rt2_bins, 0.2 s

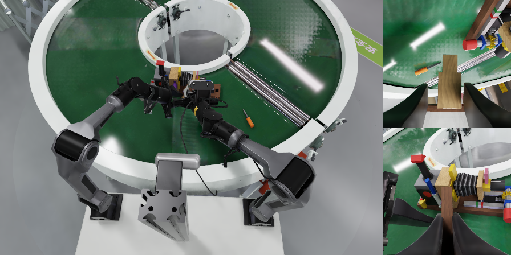R 367 -18 234, 84 33 -44, 24 -94 -26, 10. L 375 25 173, 30 -66 -69, 95 16 26, 37. Camera -145 -39 921, 47 1 -88, 4 -100 1

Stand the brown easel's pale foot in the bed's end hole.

0 128 128 128 128 128 128 255 121 141 142 128 128 128 159
